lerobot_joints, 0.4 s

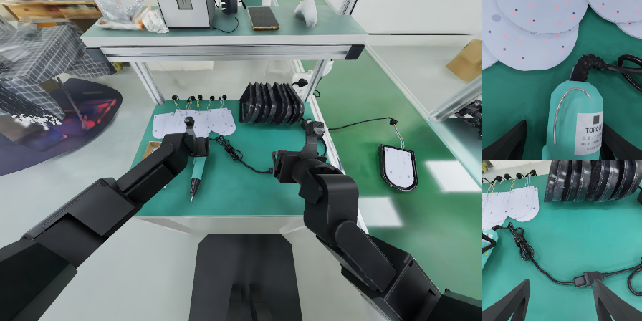R joints -1 17 44 -133 1 -46 70, 438 -94 181, 79 20 -58, 10 -97 -20, 57. L joints 22 -30 -44 95 46 40 -59, 562 190 21, 44 -12 -89, 0 -99 14, 63. Torso joints 20. Base. Camera 217 26 537, 50 0 -87, 0 -100 0
{"right_j1.pos": -1.4, "right_j2.pos": 16.6, "right_j3.pos": 43.5, "right_j4.pos": -132.6, "right_j5.pos": 1.4, "right_j6.pos": -45.6, "right_j7.pos": 69.7, "right_grip.pos": 57, "left_j1.pos": 22.2, "left_j2.pos": -29.7, "left_j3.pos": -44.1, "left_j4.pos": 94.8, "left_j5.pos": 45.7, "left_j6.pos": 39.8, "left_j7.pos": -58.6, "left_grip.pos": 63, "t1.pos": 20.0, "forward.pos": 0.0, "left.pos": 0.0, "turn_left.pos": 0.0}

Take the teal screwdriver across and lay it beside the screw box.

{"right_j1.pos": -1.4, "right_j2.pos": 16.6, "right_j3.pos": 43.5, "right_j4.pos": -132.6, "right_j5.pos": 1.4, "right_j6.pos": -45.6, "right_j7.pos": 69.7, "right_grip.pos": 58, "left_j1.pos": 22.2, "left_j2.pos": -31.5, "left_j3.pos": -44.1, "left_j4.pos": 99.3, "left_j5.pos": 44.5, "left_j6.pos": 43.8, "left_j7.pos": -62.5, "left_grip.pos": 64, "t1.pos": 20.0, "forward.pos": 0.0, "left.pos": 0.0, "turn_left.pos": 0.0}
